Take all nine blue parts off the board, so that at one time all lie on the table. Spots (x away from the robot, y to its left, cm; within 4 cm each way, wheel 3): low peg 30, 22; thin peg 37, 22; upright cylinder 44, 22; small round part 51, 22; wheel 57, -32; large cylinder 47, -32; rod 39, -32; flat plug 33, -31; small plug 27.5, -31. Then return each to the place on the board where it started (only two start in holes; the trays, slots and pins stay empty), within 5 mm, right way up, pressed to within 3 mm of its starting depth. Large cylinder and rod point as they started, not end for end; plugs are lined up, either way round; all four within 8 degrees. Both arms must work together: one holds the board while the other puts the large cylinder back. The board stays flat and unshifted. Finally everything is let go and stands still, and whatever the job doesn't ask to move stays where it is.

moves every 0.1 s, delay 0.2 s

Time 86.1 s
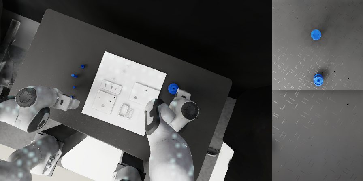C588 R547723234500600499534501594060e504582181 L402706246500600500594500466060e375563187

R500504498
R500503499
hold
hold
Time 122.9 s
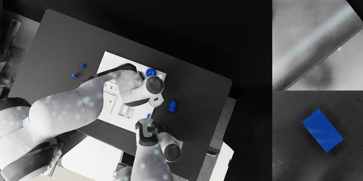C588 R530725193499600499594501466059e498575173 L510718255496600497551500414011e421601220

R504498500 L500502501
R503498500 L500502501
L501502501
L501502501
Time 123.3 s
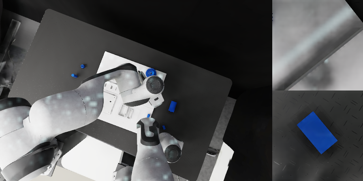C588 R531725193499600500594501466059e498575173 L510718255496600497551500414011e421602220

L501502501
L501502500
L501502500
L500502500
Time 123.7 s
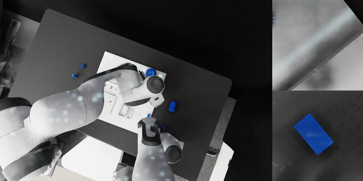C588 R531725193499600500594501466059e499575173 L511718256496600497551500414011e421602220

Re494499501 L500502500
Re494500501 L500501500
L500501500500501499490
R498499501 L499501499501501498490
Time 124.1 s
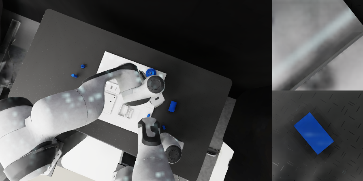C588 R531725193499600500594501466059e499575173 L511718256496600497551500414011e421603220

R498500501 L498502499502501497490
R498500501 L497503499502500496490
L497505498502500496490
L496505497502500496490
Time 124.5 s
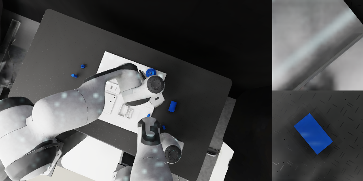C588 R532725193500600500594500466059e497575173 L511719256496600498550500414011e422603220

L496504497502500496490
L496503497501499497490
L496501497
L496501497
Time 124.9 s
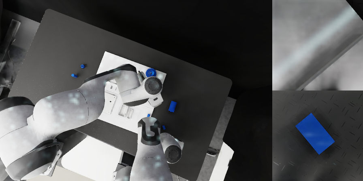C588 R531725193500600500594501466059e497575173 L511721256499600499549500413011e422603220

L496501497
L496501497
L496501497
L496501497
L496501497
L496501497
L496497497501499499523
